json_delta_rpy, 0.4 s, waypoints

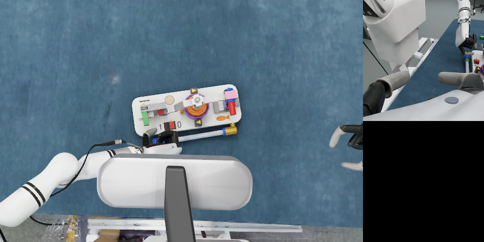R 257 -305 288, -42 85 -31, 90 43 -6, 37, tips -2 91 129, -16 123 152, -14 79 81, -30 80 71, -46 83 61. L 328 98 71, 62 4 -78, -22 -95 -23, 27, tips 0 91 124, 20 117 147, 18 80 82, 34 81 71, 54 79 71. Camera 199 41 1120, 15 0 -99, 1 -100 0

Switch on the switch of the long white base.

{"right": {"position": {"x": 0.2, "y": 0.0, "z": -0.7}, "rotation": {"roll": 0.0, "pitch": 0.0, "yaw": -0.2}, "grip": 0.42, "thumb": {"thumb_x": 0.0, "thumb_y": 0.1, "thumb_z": -0.1}, "index": {"index_x": -0.1, "index_y": -1.7, "index_z": -0.4}, "little": {"little_x": -0.1, "little_y": -0.1, "little_z": 0.1}}, "left": {"position": {"x": -10.3, "y": 26.1, "z": -7.0}, "rotation": {"roll": 9.7, "pitch": 1.4, "yaw": -16.1}, "grip": 0.35, "thumb": {"thumb_x": -0.2, "thumb_y": 0.5, "thumb_z": -0.7}, "index": {"index_x": 0.0, "index_y": -0.1, "index_z": 0.0}}}
